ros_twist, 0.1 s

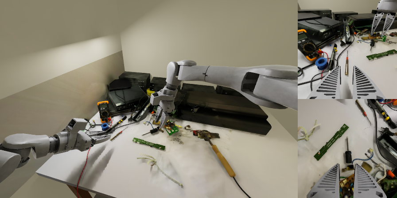R 414 -32 70, -7 21 -97, 92 39 2, 45. L 326 262 68, 66 -49 -58, -59 -81 1, 36. Base. Camera -115 28 586, 84 0 -54, 0 -100 0

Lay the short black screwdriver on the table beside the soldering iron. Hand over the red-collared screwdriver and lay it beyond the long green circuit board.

right_twist: {linear: {x: -0.004, y: 0.027, z: -0.012}, angular: {x: -0.03, y: 0.04, z: 0.15}}
right_gripper: {position: 0.045}
left_twist: {linear: {x: 0.008, y: -0.001, z: -0.008}, angular: {x: 0.02, y: 0.01, z: -0.05}}
left_gripper: {position: 0.036}
cmd_vel: {linear: {x: 0.000, y: 0.000}, angular: {z: 0.00}}
